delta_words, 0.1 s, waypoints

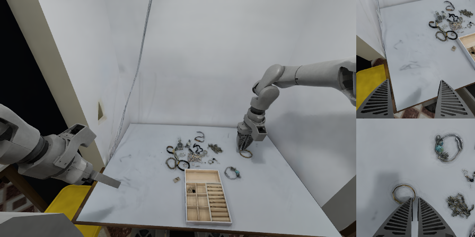R 346 538 565, 0 100 9, -100 0 -1, 13. L -248 432 301, 15 91 38, 93 0 -36, 119. Base. Camera 577, 1 53 84, 100 -2 0

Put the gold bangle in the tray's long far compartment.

R right 2 down 7 near 2 tipaway 0 open 2 L right 0 tipaway 0 close 1 B499500500
